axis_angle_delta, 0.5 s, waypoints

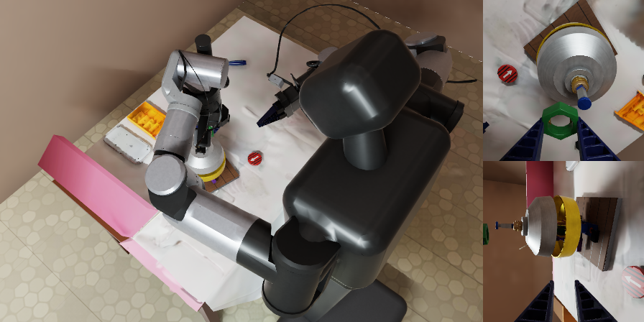R 364 -183 152, 41 85 -34, 1 -37 -93, 22. L 425 -14 247, 4 -4 -100, 82 58 1, 33. Camera -42 415 1153, 32 -39 -86, -78 -62 -1

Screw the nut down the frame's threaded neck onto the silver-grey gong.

right position: -0.1 0.1 0.1; rotation: 0.98 0.04 0.17 0.4; gripper: 2.2
left position: 1.2 1.4 -0.5; rotation: 0.28 0.24 0.93 5.6; gripper: 0.0
